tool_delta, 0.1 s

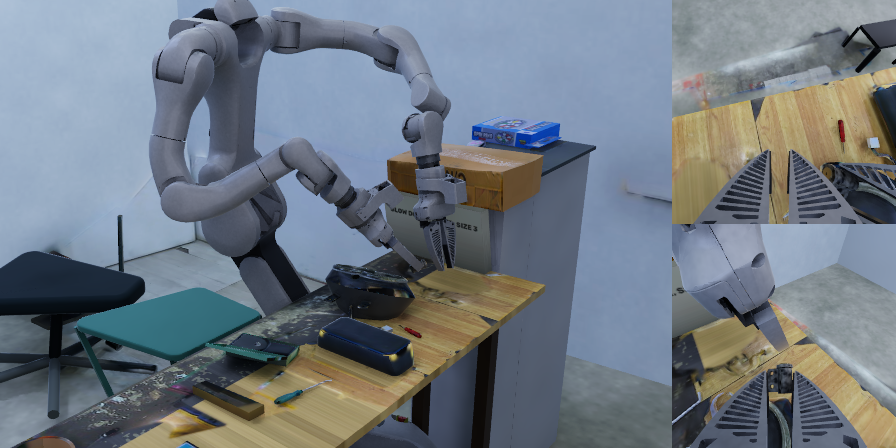R 187 706 1671, 67 72 18, 26 0 -97, 32. L 265 721 1696, 17 96 -24, -80 -1 -60, 22. Camera 849, 0 34 94, 100 0 0

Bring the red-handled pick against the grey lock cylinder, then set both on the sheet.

R505503515499497500468 L493488497500500500501
